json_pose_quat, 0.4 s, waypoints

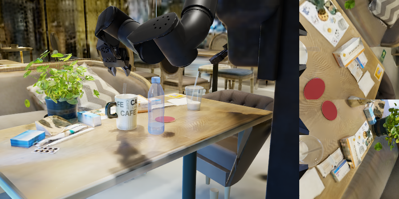R 287 -237 240, 57 57 -59, 70 -71 0, 43. L 366 270 230, 45 -62 -65, -81 -59 0, 43. Camera -578 1040 402, 70 -68 -23, -70 -71 0
{"right": {"position": [0.287, -0.237, 0.240], "rotation": [0.174, -0.824, -0.338, -0.420], "gripper": 0.043}, "left": {"position": [0.366, 0.270, 0.230], "rotation": [0.192, 0.809, -0.411, 0.375], "gripper": 0.043}}

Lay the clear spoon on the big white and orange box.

{"left": {"position": [0.399, 0.227, 0.169], "rotation": [0.194, 0.807, -0.415, 0.374], "gripper": 0.042}}
